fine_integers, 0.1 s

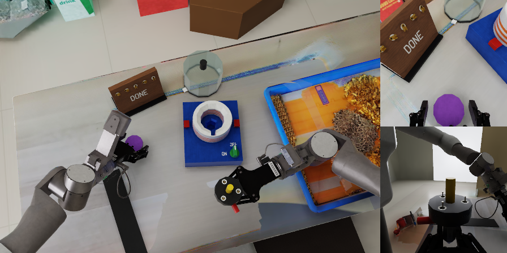R 272 -97 165, -15 99 1, 99 15 0, 20. L 503 79 57, 47 -53 -71, -75 -66 0, 68. Camera 160 26 985, 34 -11 -93, -31 -95 0
27223,-9667,16469,-10916,-12684,-10963,1991,50326,7894,5743,24039,-10873,9971,6778

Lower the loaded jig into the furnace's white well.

28602,-9766,16467,-11429,-12381,-11477,0,50264,7820,7768,24008,-10904,9965,6495
